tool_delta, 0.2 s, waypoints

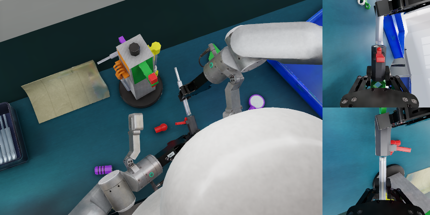R 64 932 289, -44 89 -14, -80 -46 -39, 12. L 87 966 191, 75 29 59, 45 -88 -13, 24. Camera 1034, 0 96 27, 100 0 0

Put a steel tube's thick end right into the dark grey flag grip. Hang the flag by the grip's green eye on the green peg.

R500500500500500500488 L503500500500500500476
